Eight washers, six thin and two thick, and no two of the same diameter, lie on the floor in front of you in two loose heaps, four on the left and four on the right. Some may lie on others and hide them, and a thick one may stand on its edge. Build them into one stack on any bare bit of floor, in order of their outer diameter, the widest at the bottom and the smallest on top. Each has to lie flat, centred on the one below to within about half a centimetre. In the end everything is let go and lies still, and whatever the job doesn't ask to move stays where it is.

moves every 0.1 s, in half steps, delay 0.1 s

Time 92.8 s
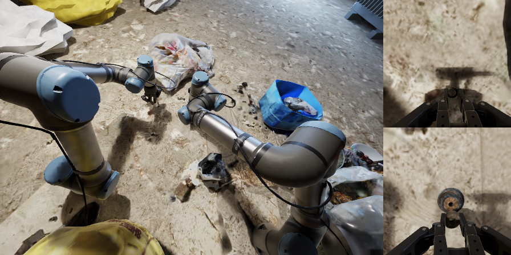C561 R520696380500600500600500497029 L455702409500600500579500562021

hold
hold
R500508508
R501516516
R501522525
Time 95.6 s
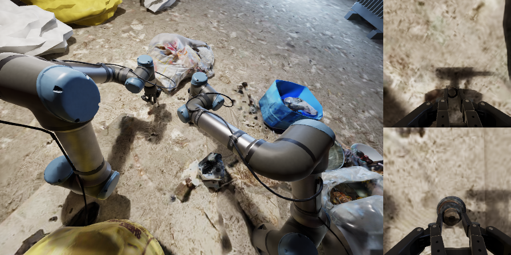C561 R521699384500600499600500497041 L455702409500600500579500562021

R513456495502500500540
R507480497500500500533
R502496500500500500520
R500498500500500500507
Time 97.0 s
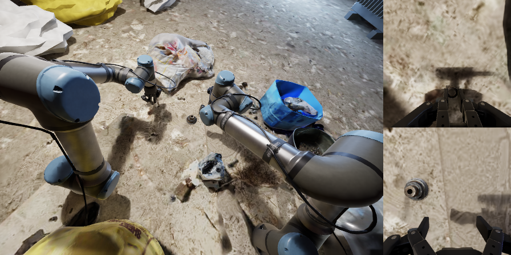C561 R550685370500600499600500497087 L455702409500600500579500562021

R633480407
R587488436
R539494471
R509498494
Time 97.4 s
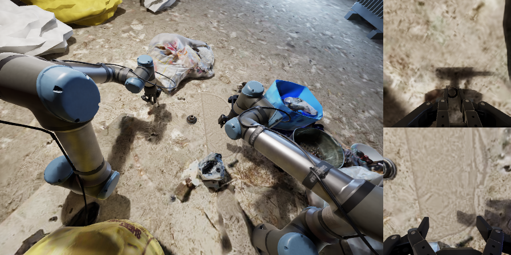C561 R573681354500600499600500497087 L455702409500600500579500562021

hold
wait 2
L529496496
L608486483
L709474455
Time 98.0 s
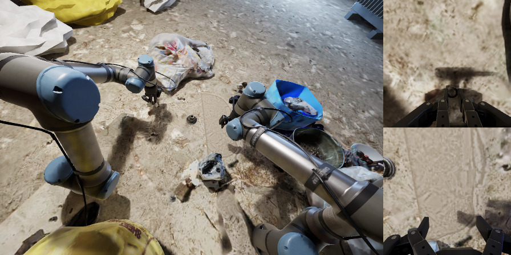C561 R573681355500600500600500497087 L461701408500600500578500562021

L785466413
L698478430
L690478408
L675480393
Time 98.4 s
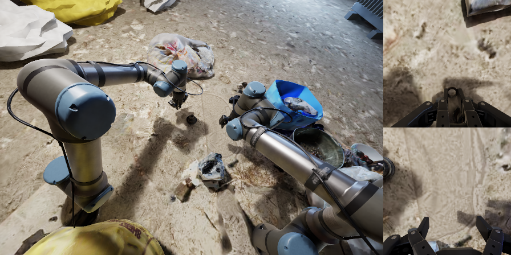C561 R573681355500600500600500497087 L500696396500600500578500562021

L683478384
L581494441
L520502484
L500504498
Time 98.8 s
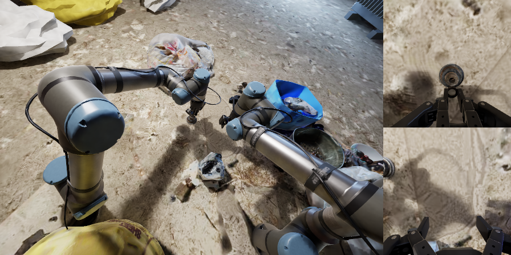C561 R573681355500600500600500497087 L523693382500600500579500562021

hold
hold
L498504500
L498504500
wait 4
L497512505
L493520513
L488526518
L491520514
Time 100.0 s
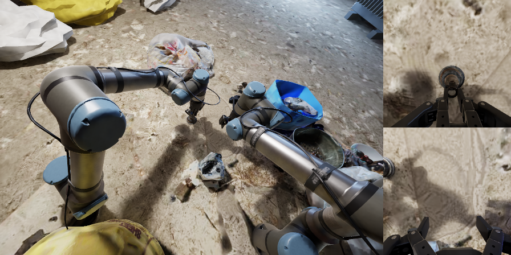C561 R573681355500600500600500497087 L522696383500600500579500562021

L494518507
L500516502
L500514500
L500508500
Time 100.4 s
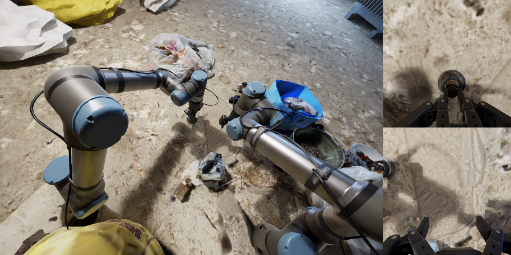C561 R573681355500600500600500497087 L521699384500600500579500562021

hold
hold
L500500500500500500514
L500500500500500500514
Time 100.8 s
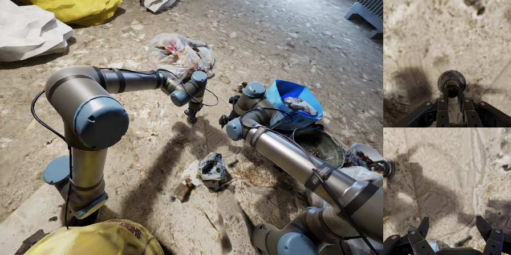C561 R573681355500600500600500497087 L521699384500600500579500562021

L500500500500500500514
L500500500500500500506
hold
hold
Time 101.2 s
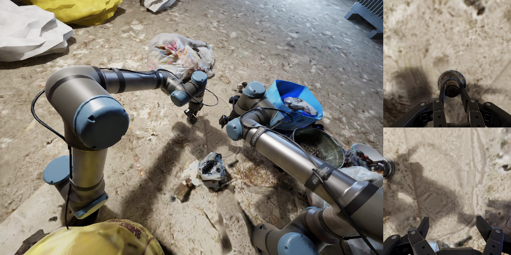C561 R573681355500600500600500497087 L521699384500600500579500562034

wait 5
L500488500
L500476500
L500446500500500500540
L502422502500500498540
L502406502500500498540
L502406502500500498540
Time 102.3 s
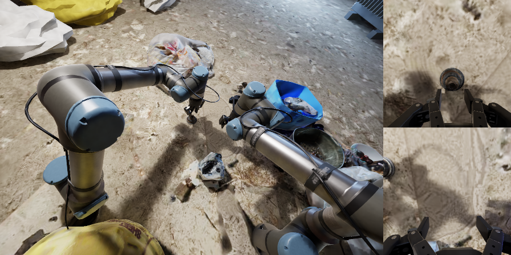C561 R573681355500600500600500497087 L521688384500600499579501562058

L502438502502500500529
L502472502502500500517
L502496502502500500505
L504496501
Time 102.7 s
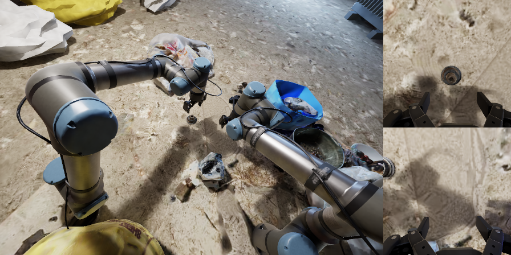C561 R573681355500600500600500497087 L521681384499600500579501562087

L502496500
L502496500
hold
hold
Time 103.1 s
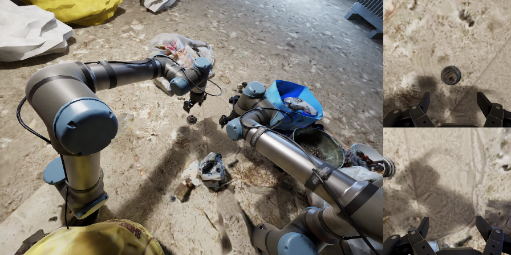C561 R573681355500600500600500497087 L521681384500600500579500562087

hold
hold
hold
hold
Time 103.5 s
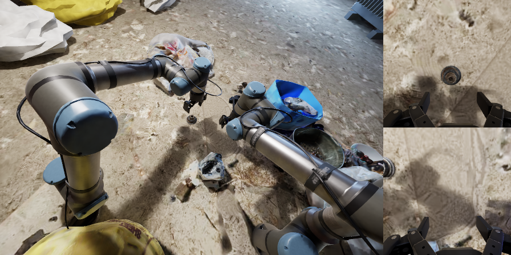C561 R573681355500600500600500497087 L521681384500600500579500562087

hold
hold
hold
hold
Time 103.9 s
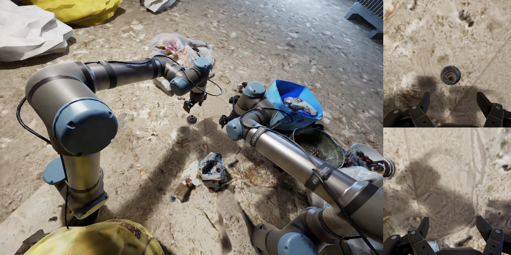C561 R573681355500600500600500497087 L521681384500600500579500562087

done
